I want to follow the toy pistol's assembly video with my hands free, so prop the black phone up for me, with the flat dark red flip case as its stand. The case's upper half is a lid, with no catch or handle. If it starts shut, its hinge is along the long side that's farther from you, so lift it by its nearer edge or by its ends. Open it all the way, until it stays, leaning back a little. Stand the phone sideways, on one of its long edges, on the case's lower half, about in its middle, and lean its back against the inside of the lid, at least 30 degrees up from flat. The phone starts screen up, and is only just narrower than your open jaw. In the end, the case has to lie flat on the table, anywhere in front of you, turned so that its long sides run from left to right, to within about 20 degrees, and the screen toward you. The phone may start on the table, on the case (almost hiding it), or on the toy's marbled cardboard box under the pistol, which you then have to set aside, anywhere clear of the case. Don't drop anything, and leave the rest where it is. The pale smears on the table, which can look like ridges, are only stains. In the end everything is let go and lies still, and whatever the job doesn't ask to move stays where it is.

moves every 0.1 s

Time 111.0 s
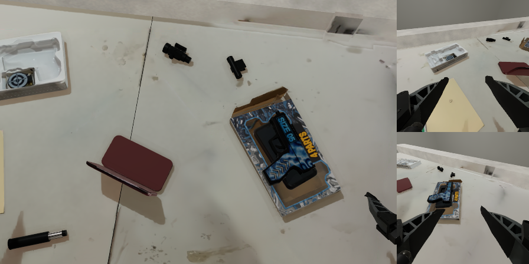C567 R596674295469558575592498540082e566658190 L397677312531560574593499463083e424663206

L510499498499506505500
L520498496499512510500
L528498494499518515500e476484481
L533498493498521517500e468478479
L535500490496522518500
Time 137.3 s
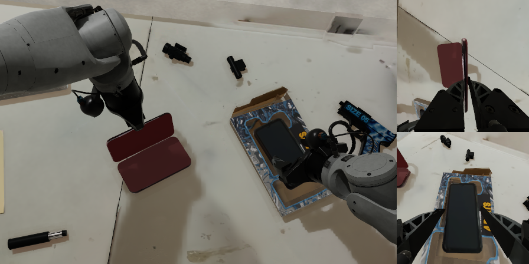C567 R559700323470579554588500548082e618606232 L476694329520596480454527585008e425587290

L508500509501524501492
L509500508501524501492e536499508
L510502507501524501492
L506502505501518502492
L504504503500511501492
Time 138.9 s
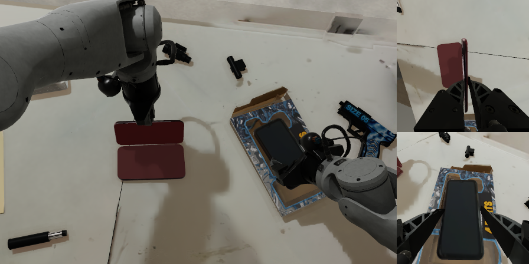C567 R559705323473579556588495548082e618612232 L481696333508596475497526597008e442588294

R500506498
R500503499
hold
hold
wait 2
R500501499500500499460 L500500500500500500521
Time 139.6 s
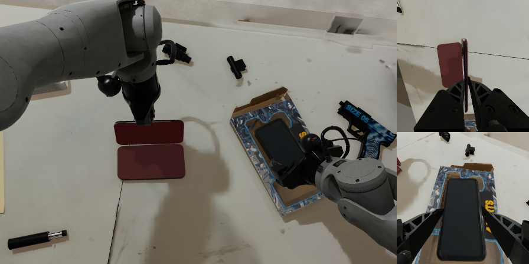C567 R559706323473579556588495548081e617612231 L481696333508596475497526597011e442588294

R500501499500500500460 L500500500500500500521
R499501499500500500460 L500500500500500500515
R500501499500500500460
R500500499500500500460
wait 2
R500486500 L498487503
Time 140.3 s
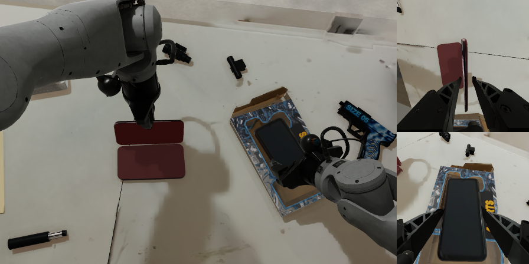C567 R559706323473578556588495548079e617612231 L481695333508596475497525597028e442588294

R500471500 L497474506
R496455504 L485471507500500500507
R493450504 L474475504500500500507
R481459504506492497490 L453481498501500501517
R470471503511485494490 L439485493501500500514
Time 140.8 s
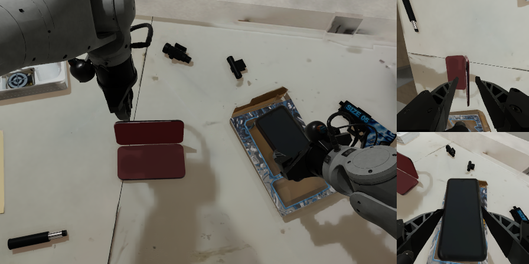C567 R555688322473577557584490554079e619599232 L467683333508596474498526597044e433578290

R456485500513481494490 L433487492500499500520
R448493500514478493490 L433487492500499500514
R443497497514478494490 L434487491500499500520
R444496498514478494490 L435487491500499500515
R444496498514478493490 L447490493500499500515
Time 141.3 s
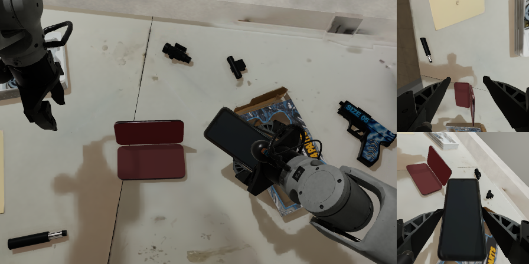C567 R529686321459567562553462576079e616617233 L434677329508596474497526597076e415572281

R445495500515478493490e484546505 L459492494500499500508
R445497499514477493490e482542508 L479495497
R449501500514478493490 L493498499
R449505500512482495490
R449510500510485496490
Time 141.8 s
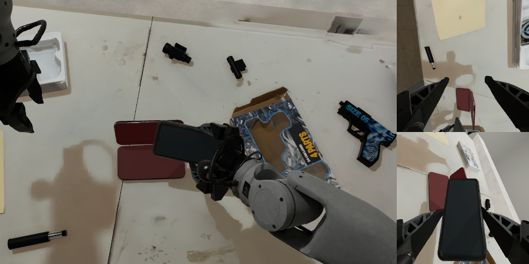C567 R503688319444559558516439577079e606637239 L426676327508596474496526597081e411571278

R449515499509486496490
R451520500508488496490
R458518500507490497490
R465515500506491498490e476520510
R481507501503495499490e486512503
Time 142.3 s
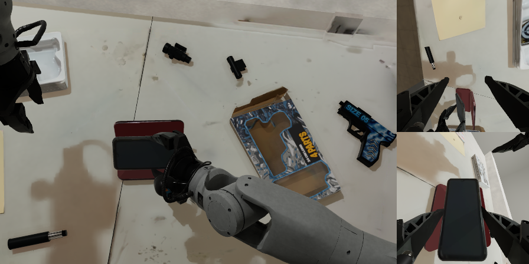C567 R483697319437556555498429570079e594649246 L426676327508596474497526596081e411571278

R494501501
R500497503
R499497502
R499497502
R499497502
R499497502
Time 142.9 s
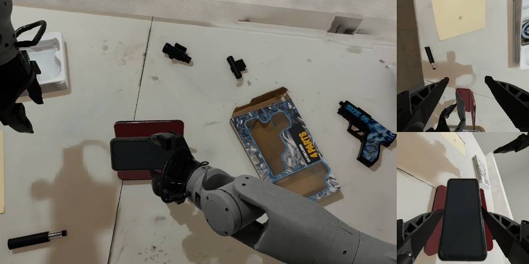C567 R481698318437556554498429570079e593650246 L426676327508596474497526596081e411571278

R499498501
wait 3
R501503506
R502507512500499500490
R504510516
R504510516500499500490
